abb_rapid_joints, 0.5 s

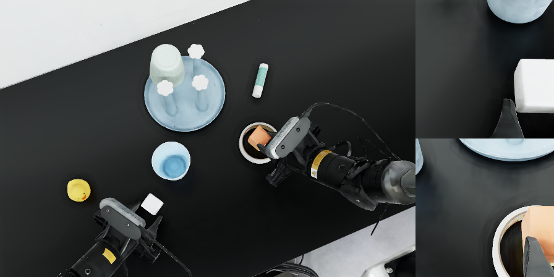R joints 15 110 -25 -14 -37 3, 335 -176 63, 65 31 -70, 43 -90 0, 25. L joints -12 122 -32 49 -43 -8, 306 111 19, 36 -61 -71, -85 -52 1, 48. Camera 226 8 765, 23 -10 -97, -41 -91 0
T_ROB_R: MoveAbsJ [15.2,109.7,-24.9,-13.8,-37.4,2.6], vmax, fine, tool0;
T_ROB_R: g_MoveTo 25.3;
T_ROB_L: MoveAbsJ [-12.0,122.0,-32.4,49.3,-42.6,-7.6], vmax, fine, tool0;
T_ROB_L: g_MoveTo 48.1;

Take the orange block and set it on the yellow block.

T_ROB_R: MoveAbsJ [15.2,109.7,-24.9,-13.8,-37.6,2.6], vmax, fine, tool0;
T_ROB_R: g_MoveTo 20.9;
T_ROB_L: MoveAbsJ [-12.4,121.8,-33.1,48.7,-42.7,-7.1], vmax, fine, tool0;
T_ROB_L: g_MoveTo 47.7;
